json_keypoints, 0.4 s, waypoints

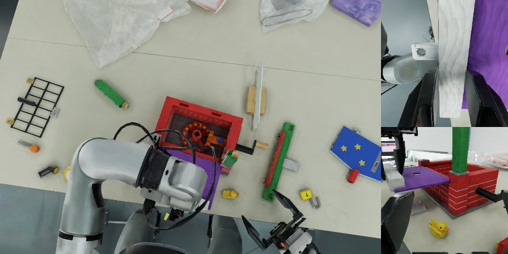R 175 -164 97, 64 76 13, 76 -65 2, 82. L 163 -2 90, -2 0 -100, 99 -12 -2, 22. Camera 141 -16 837, 24 4 -97, 17 -98 0
{"right": {"points": [98.4, -254.9, 81.2, 136.1, -130.9, 95.6, 213.9, -196.8, 97.6]}, "left": {"points": [164.9, -1.9, 210.4, 183.3, -4.4, 90.1, 141.7, 0.6, 90.9]}}

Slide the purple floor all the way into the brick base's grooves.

{"right": {"points": [98.4, -254.8, 81.2, 136.0, -130.6, 95.7, 214.3, -197.0, 97.7]}, "left": {"points": [180.3, -3.1, 209.2, 189.3, -4.1, 89.1, 169.5, -1.8, 89.3]}}
